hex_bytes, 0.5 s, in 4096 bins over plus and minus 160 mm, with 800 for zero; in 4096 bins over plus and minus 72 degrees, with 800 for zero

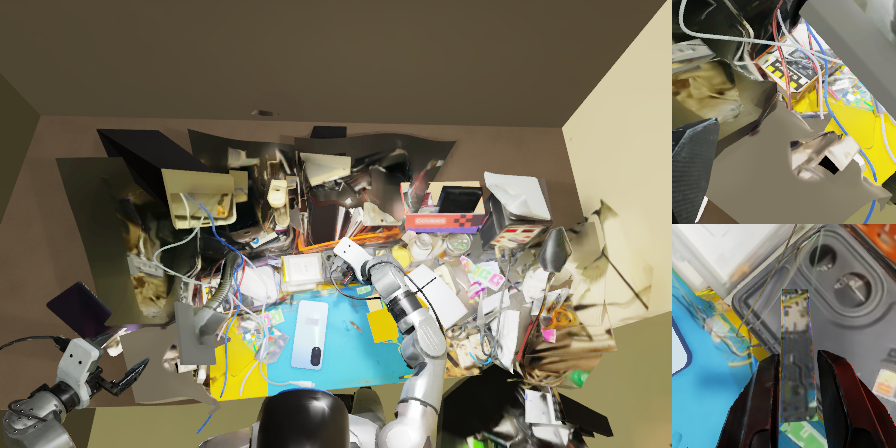R 46 994 318, -45 86 25, 58 8 81, 16. L -363 798 105, 43 59 69, 86 -3 -51, 82. Camera 1055, 2 91 41, 100 -2 0

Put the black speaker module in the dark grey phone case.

7CB8528F37FD807809FC9800800800800800800000
